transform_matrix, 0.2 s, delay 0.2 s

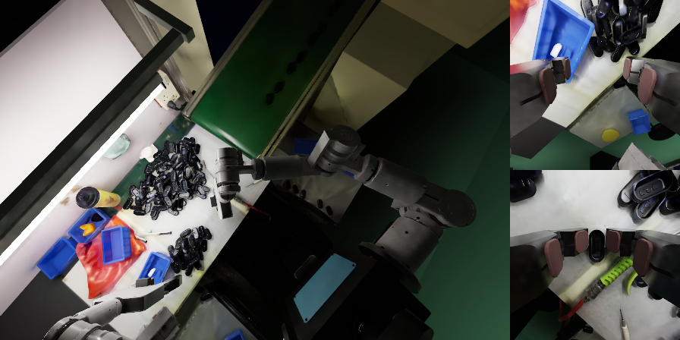R 537 96 11, 13 19 -97, 83 -55 0, 24. L 440 453 113, -8 0 -100, -63 -77 5, 102. Camera 383 5 1037, 14 -15 -98, -70 -72 1
right matrix: 0.538 0.833 0.131 0.537 0.810 -0.554 0.193 0.096 0.233 0.003 -0.972 0.011; gripper: 0.024
left matrix: 0.769 -0.633 -0.084 0.440 -0.635 -0.772 0.002 0.453 -0.066 0.051 -0.996 0.113; gripper: 0.102

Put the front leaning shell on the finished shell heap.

right matrix: 0.538 0.833 0.130 0.537 0.810 -0.554 0.194 0.096 0.234 0.001 -0.972 0.022; gripper: 0.027
left matrix: 0.768 -0.635 -0.083 0.440 -0.637 -0.771 0.002 0.453 -0.066 0.051 -0.997 0.113
